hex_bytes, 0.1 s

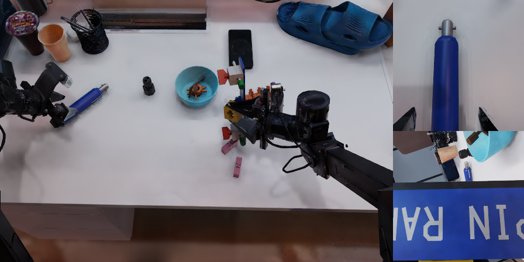R 64 696 405, -87 23 44, 8 94 -33, 34. L -359 780 486, 43 79 45, 71 2 -71, 51. Camera 843, -2 89 46, 100 3 0

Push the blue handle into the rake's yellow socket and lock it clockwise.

8137EB80883E8037C4BC47EE7E28328057F57F15EE
